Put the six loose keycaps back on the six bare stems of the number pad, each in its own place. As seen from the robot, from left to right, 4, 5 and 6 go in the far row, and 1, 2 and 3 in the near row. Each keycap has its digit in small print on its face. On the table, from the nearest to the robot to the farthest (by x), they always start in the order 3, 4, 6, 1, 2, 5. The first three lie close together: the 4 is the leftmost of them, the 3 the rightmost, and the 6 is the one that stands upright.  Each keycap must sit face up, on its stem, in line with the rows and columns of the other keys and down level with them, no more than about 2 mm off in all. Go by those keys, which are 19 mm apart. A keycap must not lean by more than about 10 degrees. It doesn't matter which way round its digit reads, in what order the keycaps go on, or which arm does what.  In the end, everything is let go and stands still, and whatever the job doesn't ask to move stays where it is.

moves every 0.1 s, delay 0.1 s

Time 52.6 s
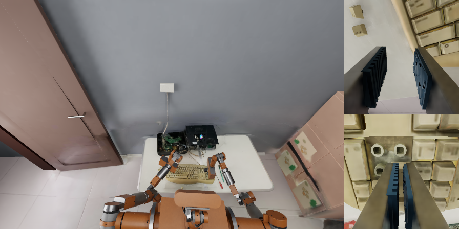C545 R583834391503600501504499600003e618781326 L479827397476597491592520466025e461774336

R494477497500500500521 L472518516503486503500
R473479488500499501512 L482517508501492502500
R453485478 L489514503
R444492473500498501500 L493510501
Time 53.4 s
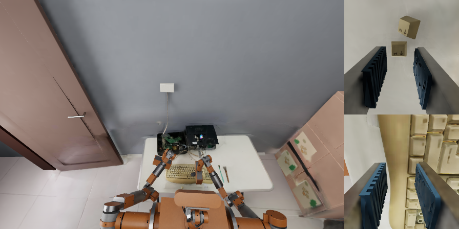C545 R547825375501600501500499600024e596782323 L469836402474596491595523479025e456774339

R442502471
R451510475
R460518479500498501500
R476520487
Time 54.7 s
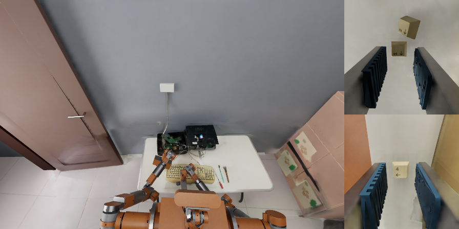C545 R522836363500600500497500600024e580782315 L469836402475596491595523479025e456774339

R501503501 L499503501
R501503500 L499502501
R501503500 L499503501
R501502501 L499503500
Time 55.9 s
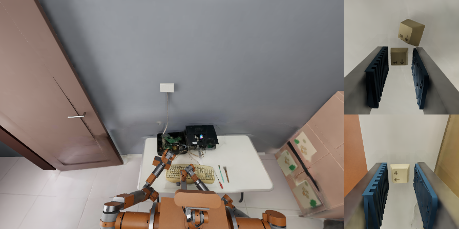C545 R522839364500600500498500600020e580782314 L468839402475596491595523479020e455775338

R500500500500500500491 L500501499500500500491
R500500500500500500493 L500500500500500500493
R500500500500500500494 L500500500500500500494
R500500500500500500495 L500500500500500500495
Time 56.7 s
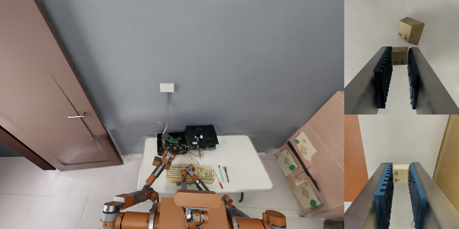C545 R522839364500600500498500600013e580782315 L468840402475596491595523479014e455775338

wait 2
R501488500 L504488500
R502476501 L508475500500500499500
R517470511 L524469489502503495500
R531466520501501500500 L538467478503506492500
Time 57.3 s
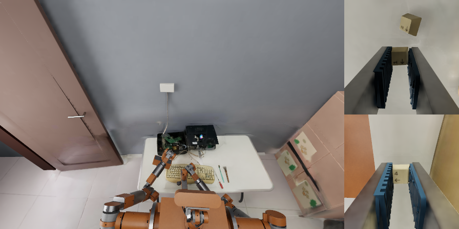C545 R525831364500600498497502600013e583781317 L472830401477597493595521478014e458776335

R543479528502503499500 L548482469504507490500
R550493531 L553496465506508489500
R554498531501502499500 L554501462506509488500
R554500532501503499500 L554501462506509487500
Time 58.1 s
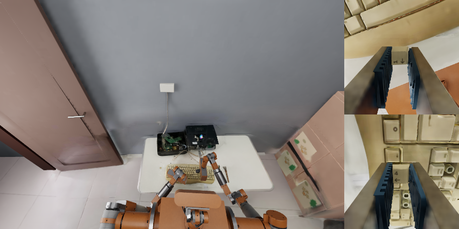C545 R569826388503600500503499600013e608780327 L516828370511599511590494456014e466787306

R527510512 L519526482502503497500
R515514505 L508522488
R507511502 L503515493
R505508500 L502509495
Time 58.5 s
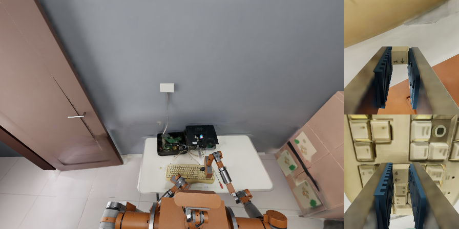C545 R576830392503600501504499600013e613780328 L521838364514598512588493454014e463790299

R502504500 L501504498e494502502
Le494501504
hold
hold
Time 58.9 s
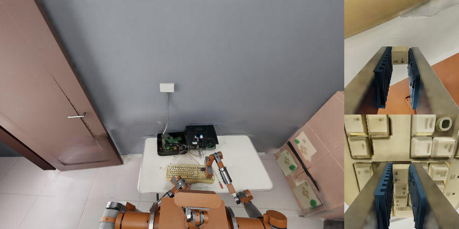C545 R577831391503600501504499600013e614781327 L522839363514598512588493454014e462790299

hold
R501501500 L500501500
R502503499 L500502500
R502503500
R502503500 L500502500
R502503500 L500503500
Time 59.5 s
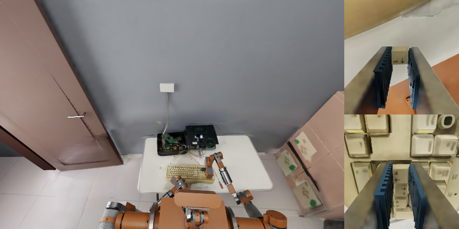C545 R578832392503600501504499600013e615781327 L522839363514598512588493454014e462790299

L500503500
L500503499
L500502500e495501503
L500500500
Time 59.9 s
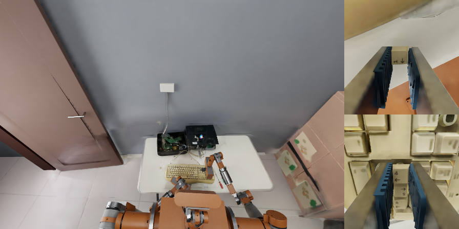C545 R578833392503600501504499600013e615781327 L522840364514598512588493454014e461790299

L500500500
hold
L500499500
L500498499
L500499500
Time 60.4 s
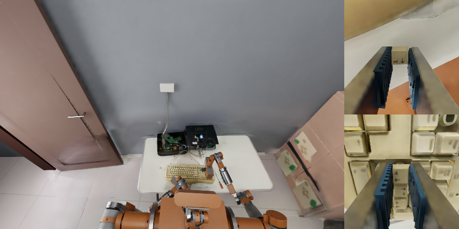C545 R578833392503600501504499600013e615781327 L522840364514598512588493454014e461790300

hold
hold
R500501500 L500500500500500500514
R500502500 L500500500500500500511
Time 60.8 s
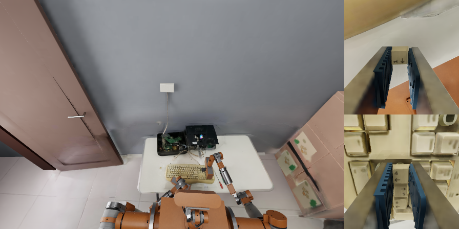C545 R578833392503600501504499600013e615781327 L522840364514598512588493454019e461790300

R500502500 L500500500500500500505
R500502500
R500503500
R500503500
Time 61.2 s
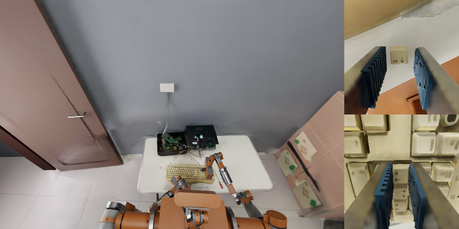C545 R578834392502600501504499600013e615781327 L522840364514598512588493454025e461790300

hold
hold
hold
hold
R500500500500500500514 L499488500500501500500
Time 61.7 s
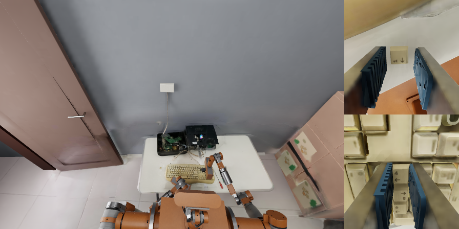C545 R578834392502600501504499600013e615781326 L522840364514598512588493454025e460790301

R500500500500500500506 L498476501500502499500
R500495500 L484469514500512497500
R500490500 L469466525500522496500
R500493500500500500488 L458479535503527494500
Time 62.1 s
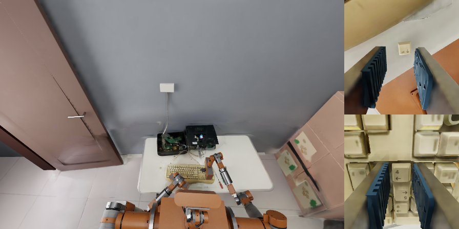C545 R578834391503600500503500600019e615781326 L515828368519598507578489438025e454789308

R500498500500500500488 L453492539504532492500
R500502500 L450497539505533492500
R500505500 L451498539506533492500
R500505500 L450500538507533491500
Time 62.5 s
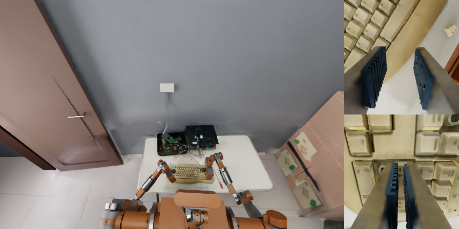C545 R578833391503600501503499600004e615781327 L497826384536593498533485407025e431786325

R500504500 L450499538509532489500
L449500538510530489500
L448502539510528490500
R498488499500501500520 L457511533509521492500
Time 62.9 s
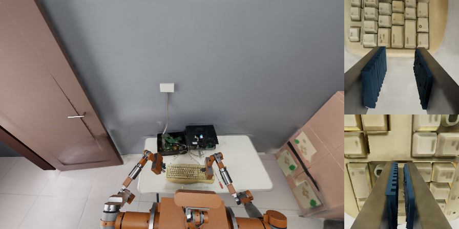C545 R578834391502600501504499600004e614781327 L477826401550586489482497402025e412777337

R495477497500501500520 L467518527507515493500
R475480487500504501511 L486520513503508496500
R456484479500507501500 L500518505501502499500
R447492473500509501500 L505512500
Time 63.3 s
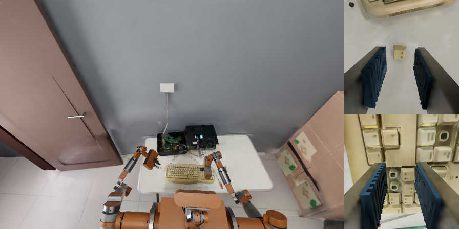C545 R568826387502600500510500599024e607781326 L470834409554583487469505405025e407771343

R445498471500511501500 L505508499
R444500470500511501500 L503504500
R445499471500512501500
R445501470499511501500
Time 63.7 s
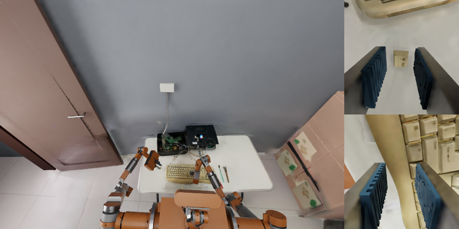C545 R544825376502600500529499596024e590782321 L471836408554583487469505405025e409772343

R445503470499510501500
R455511475499507501500
R464519480500505501500
R479520487500503500500
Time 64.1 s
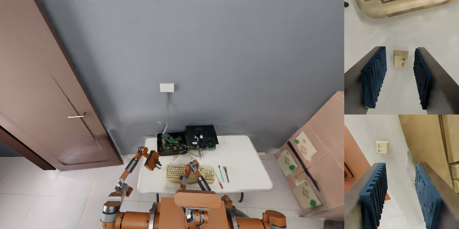C545 R525830366501600500540500592024e577781314 L471836408554583487469505405025e409772343

R489517492
R495512496
R497508497
R498504499
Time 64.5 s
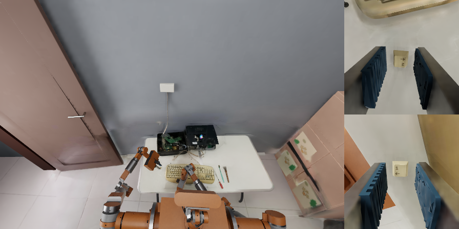C545 R521836364501600500540500592024e574781311 L471836408554583487469505405025e409772343

hold
hold
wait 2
R501501500500501501500 L501501500500501500500
R502503501 L501502499
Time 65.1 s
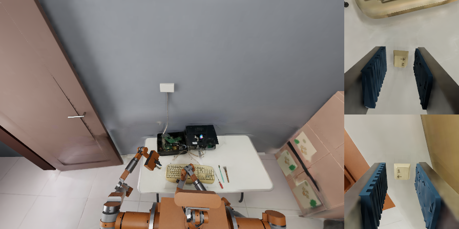C545 R521836364500600499540500591024e574781311 L471837408554583486468505405025e409771343

R503503501500502500500 L501502499500501500500
R503502501 L502503499500502500500
R502503500 L502503500
R502503500 L502502500500501500500
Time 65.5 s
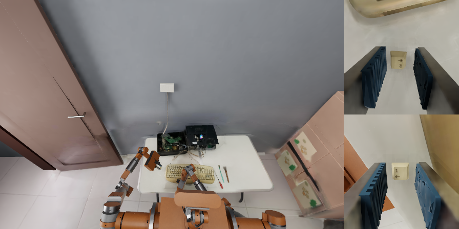C545 R522838364500600500542500591024e575782310 L472838408554583485467505406025e410771344

R501503501 L502502500
R501503501 L502502500
R500502500 L501502499
R500502500 L501502499
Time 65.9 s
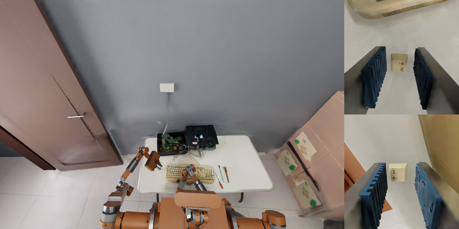C545 R522839364500600500542500591024e575782310 L472838408554583485466505406025e410771344

R500502500 L501502500
R500502500500501500495 L501501500500500500495
R500501500500501500495 L500500500500500500495
R501500500500500500491 L500500500500500500491
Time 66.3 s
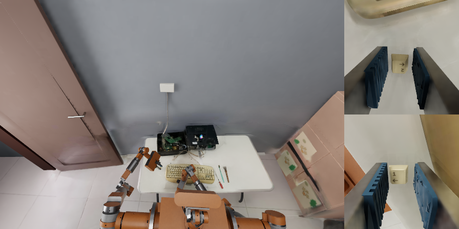C545 R522839364500600500543500590020e575782310 L472839408554583485466505406021e411771344

R500500500500500500491 L500500500500500500491
R500500500500500500493 L500500500500500500492
R500500500500500500494 L500500500500500500494
R500500500500500500495 L500500500500500500494
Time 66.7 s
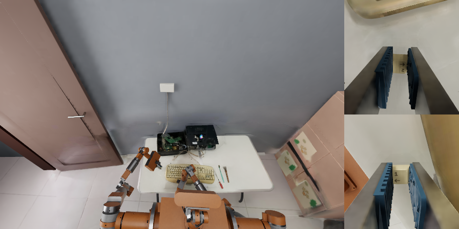C545 R522839364500600500543500590013e575782310 L472839408554583485466505406013e411771344

R500500500500500500495 L500500500500500500495
R500500500500500500505 L500500500500500500495
L500500500500500500505
hold
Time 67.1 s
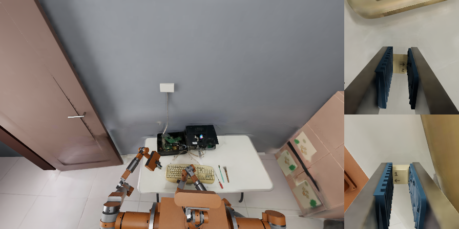C545 R522839364500600500543500590013e575782310 L472839408554583485466505406013e410771344

hold
hold
R501488501 L496489500
R502477501 L491479501500500501500
R516470509500496500500 L508472490501497506500
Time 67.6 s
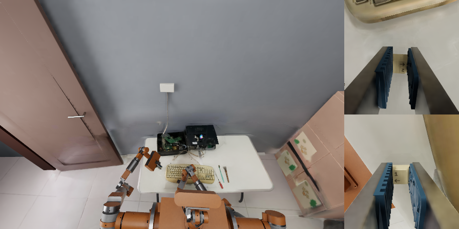C545 R523835363500600499543501590013e577782311 L471835407553583484466504406013e411772343

R532466517500492500500 L527467479500494509500
R544479524501490500500 L541481469500493511500
R551493527501489499500 L547493466501492514500
R555499528501488499500 L550499463501491514500
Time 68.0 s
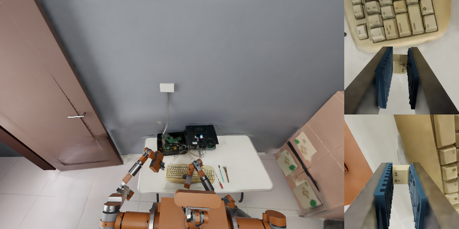C545 R540826372501600499528500596013e587782318 L485826396537592492477500403013e416776339

R556500528501487499500 L550500464502490514500
R556500528501489499500 L550500463502490514500
R555500527501490499500 L551499463502490514500
R546504522501492499500 L550503464503491513500
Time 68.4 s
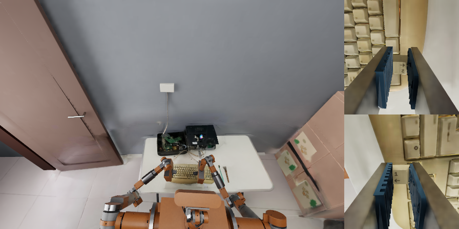C545 R564826381502600500509500600013e604783323 L505826380515599500494501400013e436781333

R539507519501494499500 L550506465503492511500
R526510511500497499500 L540515471502494508500e552505473
R515513504 L530523478502496506500e542506469
R507511500 L517523483500497504500
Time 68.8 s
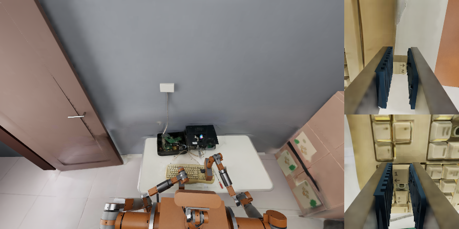C545 R576829387502600502504498600013e614782325 L521832367501600507504507400013e455783325

R504508500 L508518491
R502504500 L503513497
L500509498e511505482
L500504499e511504483
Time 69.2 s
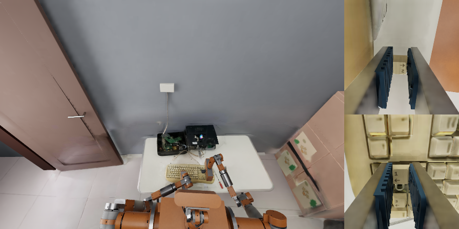C545 R577832387502600501504499600013e615783324 L522838366499600507504507400013e460785320

L502502496
hold
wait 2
R501502500
R502503500 L500501500
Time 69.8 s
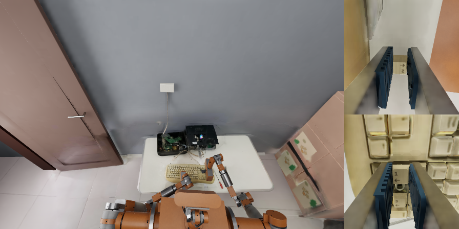C545 R577832387502600501504498600013e615783324 L523839364499600506504506400013e462785316

R501503499 L500502500
R500502499 Le508501490
R501502499 L500501500e509501488
R502503500 L501503498
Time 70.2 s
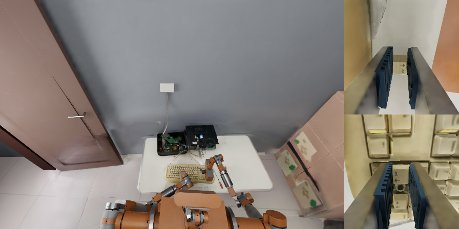C545 R577833387502600501504498600013e615783323 L523839365499600507505507400013e463786315

R501502500 L500503500
L500500500
L500500500
L500500500
L499499500
L499498500
hold
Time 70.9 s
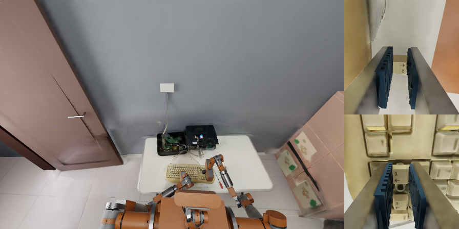C545 R578833387502600501504498600013e615783323 L523839365499600507505507400013e464786314

hold
hold
R500501500 L500500500500500500514
R500502500 L500500500500500500512
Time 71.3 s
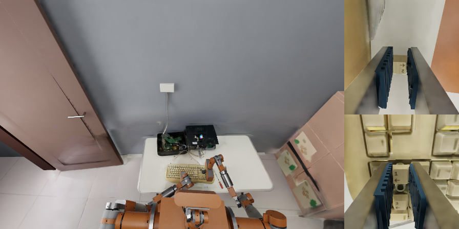C545 R578833387502600501504498600013e615783323 L523839365499600506505507400018e464786314

R500503500 L500500500500500500506
R500503500
Le505500494
hold
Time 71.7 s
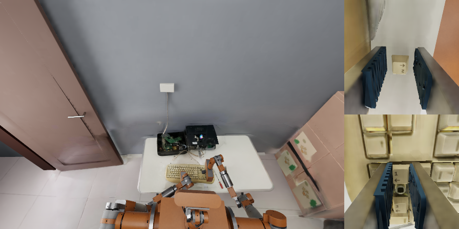C545 R578834387502600501504499600013e615783323 L522840365499600506504506400025e464786313

L500500500
R500499500
R501498499
hold
R500500500500500500514 L498487501
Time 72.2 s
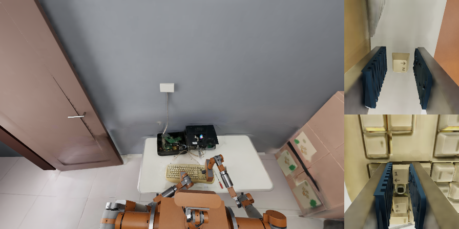C545 R578834387502600501504499600013e616783323 L522840365499600506505506400025e464786313

R500500500500500500506 L497474501
R500496499 L478469507
R500491500 L458468511499500500500
R500494501500500500488 L446478515498500500500
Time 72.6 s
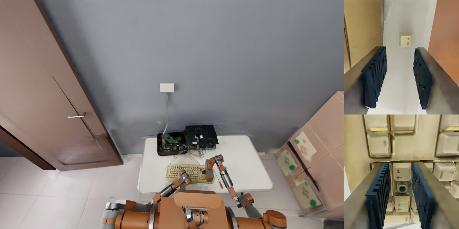C545 R578833386502600501504499600019e616783323 L513827367499600505504505400025e461786315

R500499501500500500488 L441488517
R500502500 L438492517499499500500
R500504500 L438492517498499500500
R500504500 L445493515498500500500
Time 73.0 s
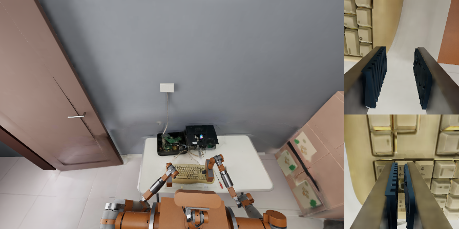C545 R578833386502600501504499600005e616783323 L487822375500600501504501400025e447787320

R500504500 L451494513
R500502500 L463495510
L474496508499499501500
R497489499500500500520 L484498504
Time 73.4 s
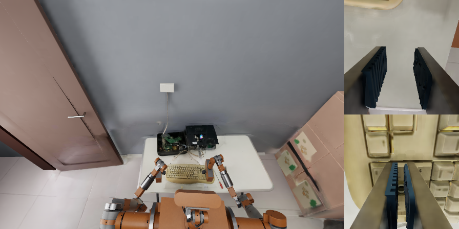C545 R578834387502600501504499600005e615783323 L471820380499600500504500400025e436787324

R495478498500500500520 L490499503
R475481490500499501511 L495500501
R456485483 L499500501
R447492478500498501500
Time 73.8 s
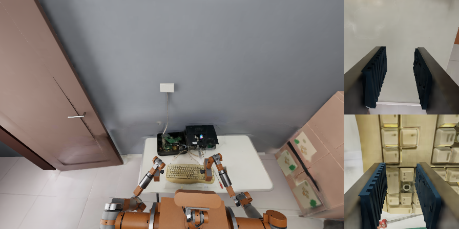C545 R568826383502600501503499600024e609782324 L468820381499600500505500400025e435787325

R445497476500497501500
R444499475499497500500
R444500476499497501500
R445501476500497501500
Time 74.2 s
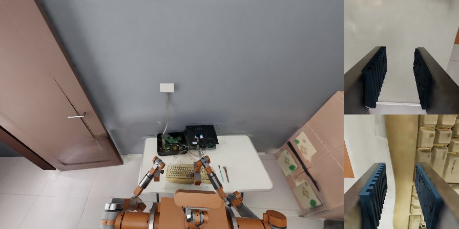C545 R544825374501600500499500600024e593782322 L468820381499600500505500400025e435787325

R446503476500497501500
R455511480
R466519484
R480519489
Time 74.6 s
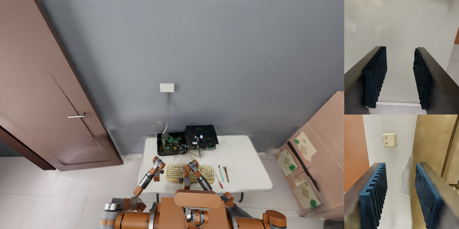C545 R524830366500600500497500600024e582781318 L468820381499600500505500400025e435787325

R490516494
R496512497
R498509498
R499504499
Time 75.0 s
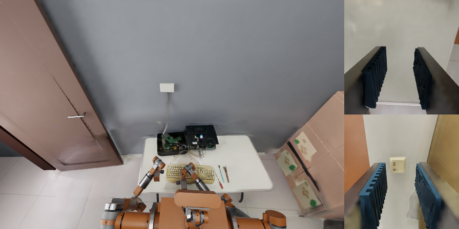C545 R521836365500600500496500600024e579781316 L468820381499600500505500400025e435787325

hold
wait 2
R500502500
R500504500
R500502500
